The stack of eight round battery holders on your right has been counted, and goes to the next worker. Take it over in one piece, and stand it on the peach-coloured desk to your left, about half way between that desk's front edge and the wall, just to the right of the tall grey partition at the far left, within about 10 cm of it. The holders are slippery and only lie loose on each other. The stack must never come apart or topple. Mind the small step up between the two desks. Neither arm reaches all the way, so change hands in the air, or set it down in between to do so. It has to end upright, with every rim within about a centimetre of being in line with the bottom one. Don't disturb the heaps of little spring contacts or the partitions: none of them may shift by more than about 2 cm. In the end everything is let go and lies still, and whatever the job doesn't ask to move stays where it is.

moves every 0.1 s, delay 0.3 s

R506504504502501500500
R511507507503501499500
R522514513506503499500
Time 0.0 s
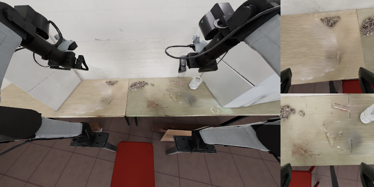C551 R563567339500589546600500499098 L418566347504587548600500493098

R528516519510504499500
R528514521511504500500
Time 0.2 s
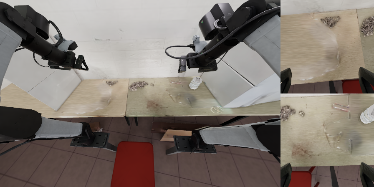C551 R564569340501589546600500497098 L418566347504587548600500493098

R527513525513504500500
R527512528515503499500
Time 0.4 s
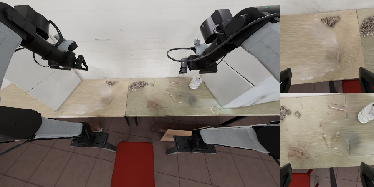C551 R569573342504588547600499494098 L418566347504587548600500493098

R529515528515504499500
R521508524513502499500
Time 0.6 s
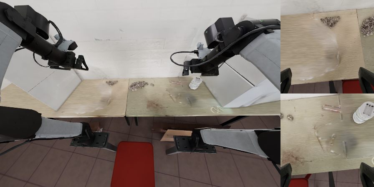C551 R574576344506586550599500490098 L418566347504587548600500493098

R521506525514502498500
R522508526514502498500
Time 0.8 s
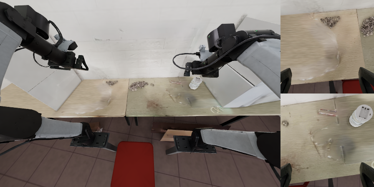C551 R579581347508584553599499486098 L418566347504587548600500493098

R528515526514504498500
R522509522512503498500
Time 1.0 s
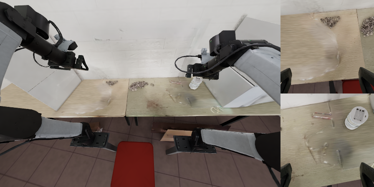C551 R582584350510581557599499484098 L418566347504587548600500493098

R522508524513502497500
R523509527514502497500
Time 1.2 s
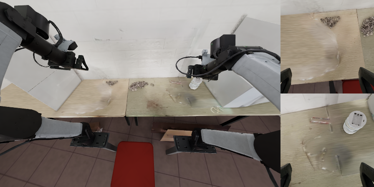C551 R587588352512579560598499481098 L418566347504587548600500493098

R529517527514504497500
R523513523511503497500
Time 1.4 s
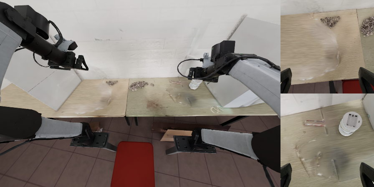C551 R590590354514576563598499479098 L418566347504587548600500493098

R523512524512503497500
R524511527513503496500
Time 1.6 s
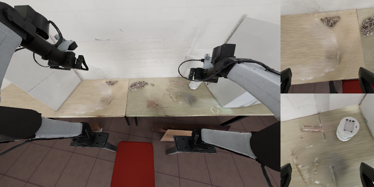C551 R595595357517573566597499475098 L418566347504587548600500493098

R529518527513504496500
R523514522511503497500
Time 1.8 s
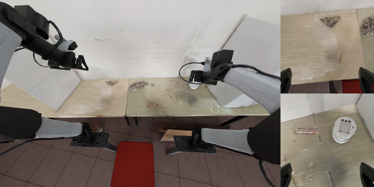C551 R598598359519571568596499473098 L418566347504587548600500493098

R521510521511503497500
R519504521512502496500
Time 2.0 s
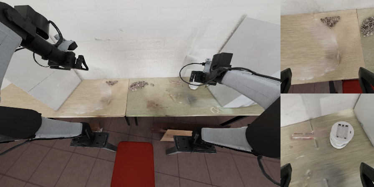C551 R602603362522568570596499470098 L418566347504587548600500493098

R519506520511502496500
R517508516509502497500
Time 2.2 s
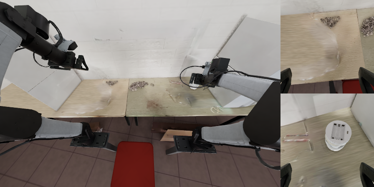C551 R605606364524566571595500468098 L418566347504587548600500493098

R514505514508502497500
R511501512507501497500
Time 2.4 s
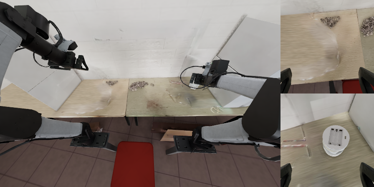C551 R608608367526563573594500467098 L418566347504587548600500493098

R509500510506501498500
R509501508505501498500
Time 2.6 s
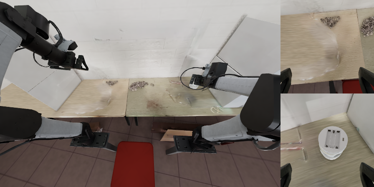C551 R610611368528561574594500466098 L418566347504587548600500493098

R509504506504501498500
R509506505504501499500
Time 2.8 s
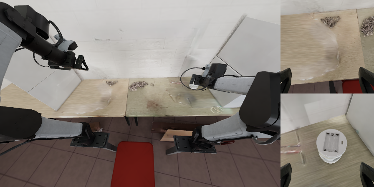C551 R611611370528559576594500465098 L418566347504587548600500493098

R508506505503501499500
R506504505503501499500
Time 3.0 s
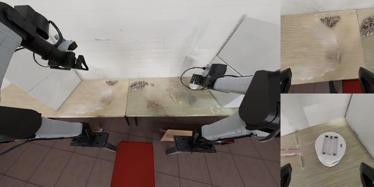C551 R612611370529557577593500464098 L418566347504587548600500493098

R504501504
R503500502
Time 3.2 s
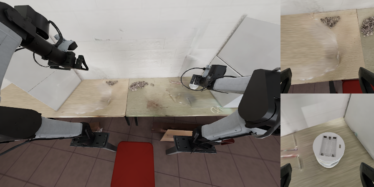C551 R614613371530557577593500464098 L418566347504587548600500493098

R503500501
R502501501
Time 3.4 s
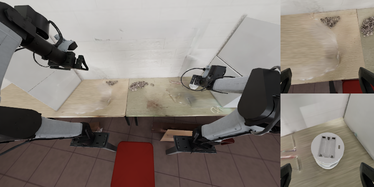C551 R614613371530556577593500464098 L418566347504587548600500493098

R502501501
R502501500
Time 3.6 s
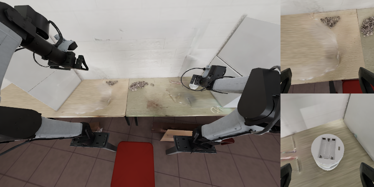C551 R614612372530555578593500464098 L418566347504587548600500493098

R502502500
R502502501
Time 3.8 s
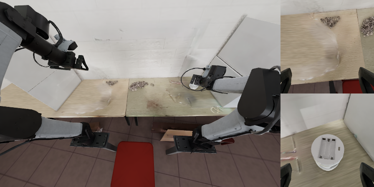C551 R614612372530555578593500464098 L418566347504587548600500493098

R502502500
R502502500
R502502500
R502502500
R502502500
R502502500
R502502500
R502502500
R502501501
hold
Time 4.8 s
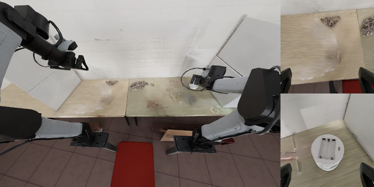C551 R614612372531555578593500464098 L418566347504587548600500493098

hold
hold
